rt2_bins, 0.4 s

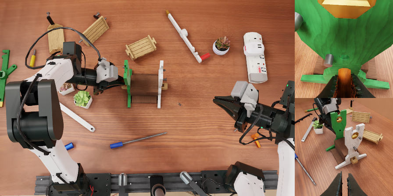R 214 -171 237, 48 78 -40, 85 -52 1, 6. L 342 112 73, 2 -87 -49, -100 -1 -2, 12. Camera 27 19 880, 30 0 -95, -3 -100 -1

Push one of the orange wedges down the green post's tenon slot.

0 128 128 128 128 128 128 241 124 131 122 136 131 126 255
